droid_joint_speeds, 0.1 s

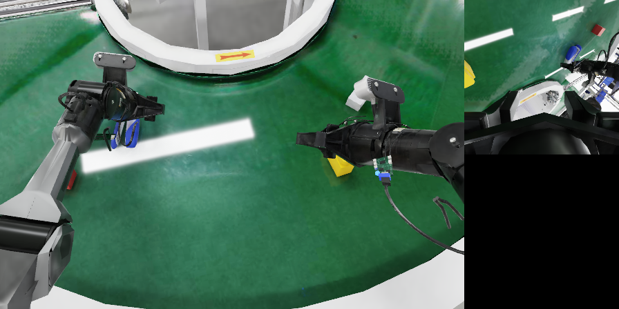R joints 0 91 -63 56 45 -31, 387 -166 193, 50 58 -64, -17 79 59, 61. L joints -13 144 -124 0 46 -1, 591 165 29, 49 -10 -87, 21 98 1, 74. Camera 35 6 829, 47 -4 -88, -9 -100 0

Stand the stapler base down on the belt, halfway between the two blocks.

[0.00, 0.00, 0.00, 0.00, 0.00, 0.00, 0.29, 0.00, 0.09, -0.08, 0.00, -0.01, 0.00, 0.14]
